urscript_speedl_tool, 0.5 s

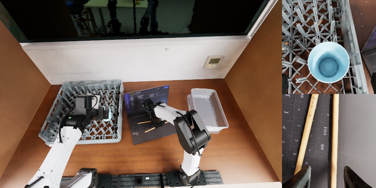R 105 805 386, 20 97 16, 43 6 -90, 38. L -245 621 383, 6 74 67, 100 -2 -6, 92. Camera 852, -1 78 63, 100 2 0

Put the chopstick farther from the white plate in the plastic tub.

speedl(in_tool([-0.005, 0.010, 0.025, -0.09, 0.01, -0.02]), a=5) # right
rq_move(150) # right
speedl(in_tool([0.000, 0.000, 0.000, 0.00, 0.00, 0.00]), a=5) # left
rq_move(1) # left
